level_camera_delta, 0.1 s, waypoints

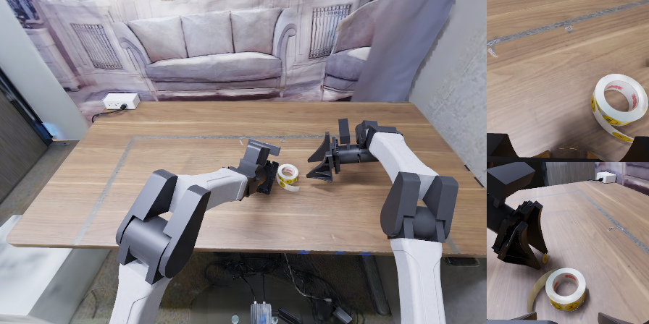R 214 581 523, -92 32 21, 25 9 96, 74. L 50 626 492, 31 64 70, 91 1 -41, 46. Camera 638, -1 72 69, 100 1 0

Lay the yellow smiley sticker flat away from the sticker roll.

R499504499500500500501 L505486507511499494501
